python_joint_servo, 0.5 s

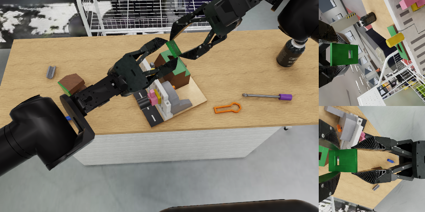R joints -89 -35 89 -69 -31 -17 65, 562 -16 329, 1 70 -71, 72 49 49, 43. L joints -52 58 -61 -125 -139 -21 -1, 532 6 348, 63 -75 -17, 71 49 50, 41. Camera 136 55 827, 45 -2 -89, -5 -100 0
right.servo_j([-1.558, -0.609, 1.555, -1.197, -0.539, -0.298, 1.131])
right.gripper.move(0.043)
left.servo_j([-0.913, 1.005, -1.067, -2.180, -2.427, -0.359, -0.011])
left.gripper.move(0.041)

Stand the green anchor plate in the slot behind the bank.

right.servo_j([-1.557, -0.612, 1.556, -1.205, -0.538, -0.295, 1.128])
right.gripper.move(0.057)
left.servo_j([-0.916, 1.005, -1.066, -2.181, -2.424, -0.362, -0.011])
left.gripper.move(0.000)
